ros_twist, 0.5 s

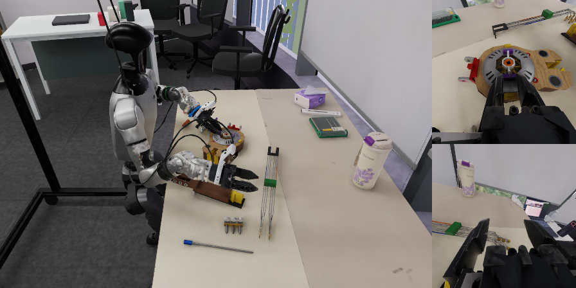R 375 -323 167, 97 -17 -16, -13 -96 25, 62. L 282 91 65, 75 -43 -51, -50 -87 0, 22. Camera 257 -963 768, 1 81 -59, 100 -2 0

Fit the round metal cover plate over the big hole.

right_twist: {linear: {x: 0.000, y: 0.000, z: 0.000}, angular: {x: 0.00, y: 0.00, z: 0.00}}
right_gripper: {position: 0.062}
left_twist: {linear: {x: -0.001, y: 0.001, z: 0.000}, angular: {x: 0.00, y: 0.00, z: 0.01}}
left_gripper: {position: 0.036}
